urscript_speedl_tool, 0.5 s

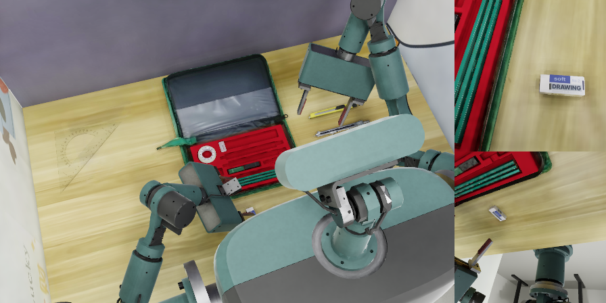R 207 1003 619, -25 87 -43, 96 18 -20, 86. L 26 1119 467, 59 76 29, 44 0 -90, 86. Camera 1196, 0 89 46, 100 0 0

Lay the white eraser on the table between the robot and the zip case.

speedl(in_tool([0.000, 0.000, 0.000, 0.00, 0.00, 0.00]), a=5) # right
rq_move(0) # right
speedl(in_tool([0.028, -0.100, -0.106, 0.00, 0.00, 0.00]), a=5) # left
rq_move(0) # left
